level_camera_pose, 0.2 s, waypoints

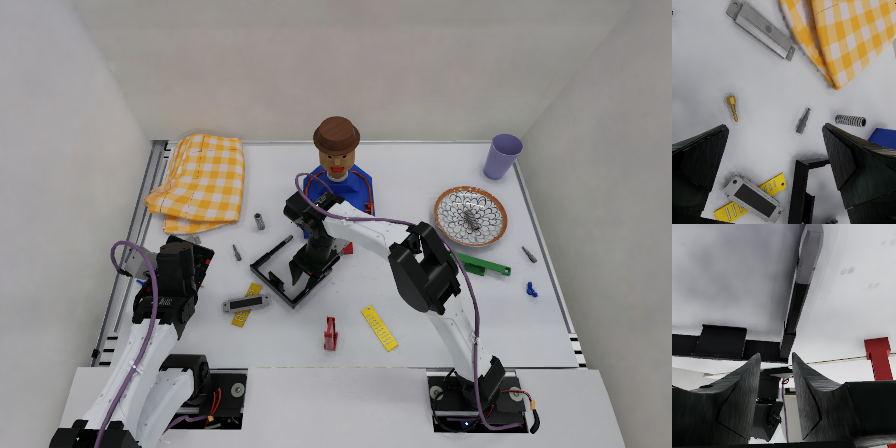R -99 887 381, -22 96 -18, 80 7 -60, 30. L -358 831 399, -42 59 69, 46 -52 72, 96. Camera 935, -2 85 53, 100 2 0
R475722345478596482580507440030 L411708350458559569546448572096

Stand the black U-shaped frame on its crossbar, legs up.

R475718341474592472574500432032
